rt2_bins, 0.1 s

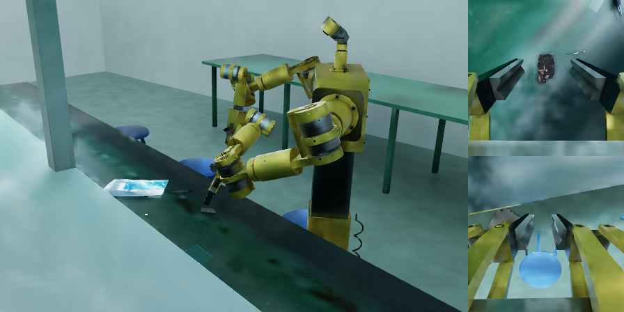R 370 -215 111, 12 8 -99, 58 -81 1, 27. L 414 75 53, 42 -3 -91, -6 -100 0, 69. Camera 77 1766 859, 13 -93 -34, -99 -14 0

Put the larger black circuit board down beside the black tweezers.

0 128 128 128 128 128 128 177 129 128 122 128 128 128 64
